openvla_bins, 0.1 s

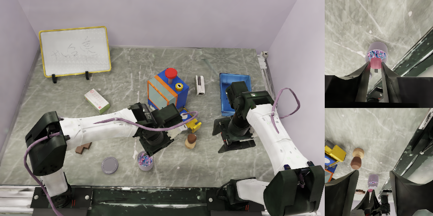R 203 119 862, -2 53 85, 20 83 -52, 63. L -37 150 885, 19 40 90, 50 74 -44, 21. Camera 938, 4 -52 -86

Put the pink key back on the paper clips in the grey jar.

128 128 128 128 128 128 178 128 128 128 128 128 128 27
